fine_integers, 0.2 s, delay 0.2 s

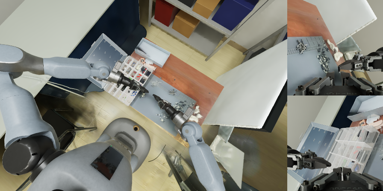R 440 10 154, 21 90 -37, 45 -43 -78, 4. L 433 61 163, 22 -91 -36, -45 -42 79, 13. Camera 297 -17 896, 14 11 -98, 58 -82 -1
44007,1040,15407,-19629,-3322,-5217,365,43329,6149,16311,19494,-3299,5306,1280

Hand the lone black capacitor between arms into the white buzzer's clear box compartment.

44247,1214,15296,-19523,-3353,-5266,0,43323,5389,15966,19502,-3304,5300,1212
